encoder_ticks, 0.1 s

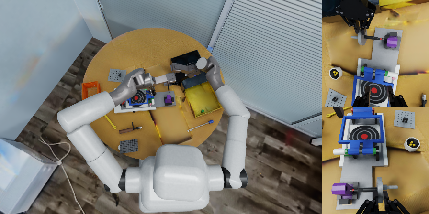R joints 81 18 -93 -39 45 3 70, 565 -26 129, -4 69 -72, 100 6 0, 10. L joints -128 27 127 -96 -79 50 -31, 474 84 221, 22 -17 -96, -95 -24 -18, 33. Camera 38 52 1227, 31 -1 -95, -2 -100 0
2972,2258,988,1609,2563,2082,2847,10,590,2351,3495,961,1144,2612,1691,33

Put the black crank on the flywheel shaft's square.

2963,2243,989,1632,2563,2066,2851,0,590,2351,3495,961,1144,2612,1691,34
